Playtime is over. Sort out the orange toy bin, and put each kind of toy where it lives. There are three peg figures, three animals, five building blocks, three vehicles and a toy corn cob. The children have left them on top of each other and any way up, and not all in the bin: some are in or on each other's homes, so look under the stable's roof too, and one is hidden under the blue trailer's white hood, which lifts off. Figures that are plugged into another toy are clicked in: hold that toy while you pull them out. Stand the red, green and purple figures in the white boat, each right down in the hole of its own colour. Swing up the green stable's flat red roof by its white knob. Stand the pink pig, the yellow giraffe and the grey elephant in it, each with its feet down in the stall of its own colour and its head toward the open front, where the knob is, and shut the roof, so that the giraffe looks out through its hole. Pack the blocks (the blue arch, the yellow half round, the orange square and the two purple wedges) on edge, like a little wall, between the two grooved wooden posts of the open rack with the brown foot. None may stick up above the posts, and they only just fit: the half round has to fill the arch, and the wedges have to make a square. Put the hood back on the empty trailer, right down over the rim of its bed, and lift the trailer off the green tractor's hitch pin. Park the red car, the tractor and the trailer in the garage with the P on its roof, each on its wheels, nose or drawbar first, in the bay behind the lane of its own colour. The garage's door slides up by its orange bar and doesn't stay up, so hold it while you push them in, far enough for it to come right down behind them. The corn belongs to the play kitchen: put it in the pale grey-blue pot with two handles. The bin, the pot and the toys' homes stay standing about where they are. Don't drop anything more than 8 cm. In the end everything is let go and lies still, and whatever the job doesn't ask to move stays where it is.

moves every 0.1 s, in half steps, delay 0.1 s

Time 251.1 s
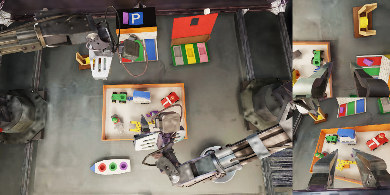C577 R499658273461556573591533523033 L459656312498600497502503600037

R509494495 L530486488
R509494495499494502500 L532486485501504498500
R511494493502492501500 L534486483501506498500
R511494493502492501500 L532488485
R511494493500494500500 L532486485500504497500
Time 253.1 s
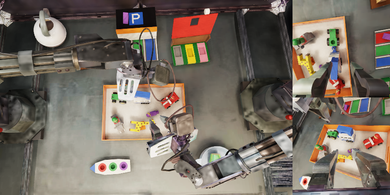C577 R506655270451556567587534536033 L479655296496600497515503599037

R507498495502496501500 L523492490500502497500
R508500496502496501500 L522490492
R508498496 L519490492500502497500
R505498497499496502500 L521490493
R505500497 L519488492502502497500
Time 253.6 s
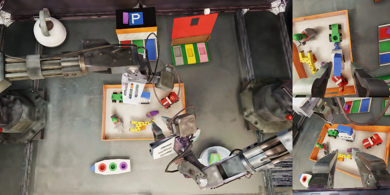C577 R507655269449555566586534539033 L483656294496600497516503599037

R507500498 L518488494
R507500498 L515488494
R505500497500498500500 L515490497
R507502498 L516488500501502496500
R507500498 L516488500
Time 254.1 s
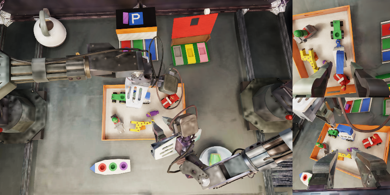C577 R507654269448556565585534540033 L485657292496600498517503598037

R505502497500496500500 L517488498
R505500497 L515488497
R507502498 L515488497
R505500497 L515488497
R505500497 L517486498500502497500
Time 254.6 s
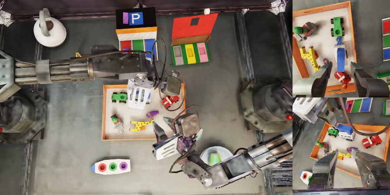C577 R508654268447556564585534541033 L487657291496600498518503598037

R505500497500498500500 L514488498
R504500498 L510488500
R506502499 L508486499
R504502498 L507486501
R502502497 L506486502
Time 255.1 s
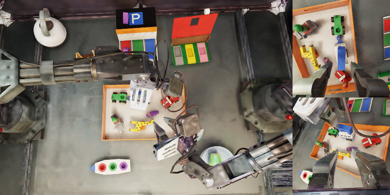C577 R508654268447556564585534541033 L488657290496600498519503598037

L506486502
L504488501
L504490501
L502492501
L502494501
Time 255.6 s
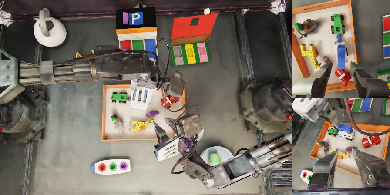C577 R509654268446556564584534542033 L489656290497600498519503598037

L502494501
L502496501
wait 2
L496506502
L494512501
L492514501
L490518500
L492520501
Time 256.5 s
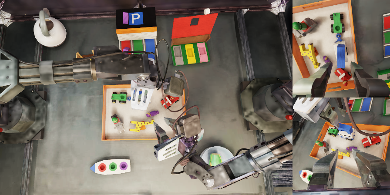C577 R509654268446556563584534542033 L489657290498600498519503598037

L492522501
L493522502
L492522501
L492522501
L492524501
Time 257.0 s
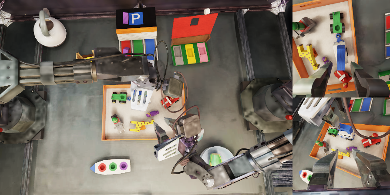C577 R509654268446556564584534542033 L489660290499600498519502598037

L492524501
L492524501
L492526501
L492528501
L492528501
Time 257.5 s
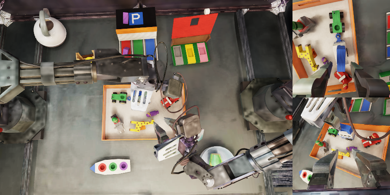C577 R509654268446556564584534542033 L489661290500600498519502598037

L492530501
L490532500
L492534501
L493534502
L494530501
